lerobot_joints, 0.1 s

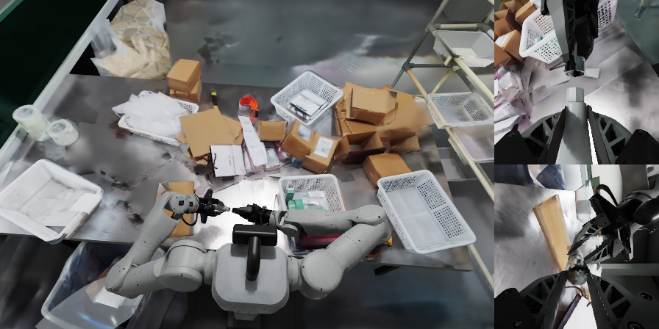R joints -4 -39 -42 -120 -22 1 -22, 305 73 177, 23 94 -24, 19 20 96, 25. L joints 106 -37 -96 -124 -1 2 -67, 320 134 161, 24 -71 -67, -89 11 -43, 26. Camera -164 21 1305, 54 2 -84, 7 -100 2
{"right_j1.pos": -4.5, "right_j2.pos": -39.0, "right_j3.pos": -42.2, "right_j4.pos": -120.0, "right_j5.pos": -21.6, "right_j6.pos": 0.6, "right_j7.pos": -22.1, "right_grip.pos": 31, "left_j1.pos": 106.3, "left_j2.pos": -37.0, "left_j3.pos": -95.7, "left_j4.pos": -124.1, "left_j5.pos": -1.0, "left_j6.pos": 1.8, "left_j7.pos": -66.7, "left_grip.pos": 32}

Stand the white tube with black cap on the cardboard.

{"right_j1.pos": -5.4, "right_j2.pos": -40.8, "right_j3.pos": -41.5, "right_j4.pos": -118.8, "right_j5.pos": -21.0, "right_j6.pos": 1.3, "right_j7.pos": -22.2, "right_grip.pos": 0, "left_j1.pos": 106.3, "left_j2.pos": -37.0, "left_j3.pos": -95.7, "left_j4.pos": -124.1, "left_j5.pos": -1.0, "left_j6.pos": 1.8, "left_j7.pos": -66.7, "left_grip.pos": 0}
